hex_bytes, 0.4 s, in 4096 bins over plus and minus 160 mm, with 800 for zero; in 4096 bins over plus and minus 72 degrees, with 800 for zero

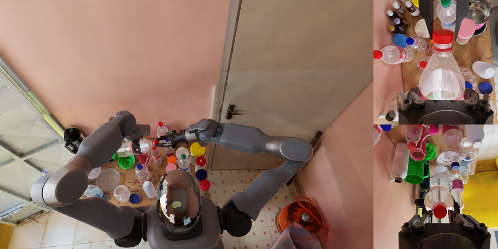R -171 961 539, -86 50 9, -11 -1 -99, 29. L -267 1024 551, 1 99 16, -3 16 -99, 78. Camera 1407, -2 83 56, 100 2 0

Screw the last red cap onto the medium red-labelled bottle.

7F880283E801801812E247F88067FD800800800660
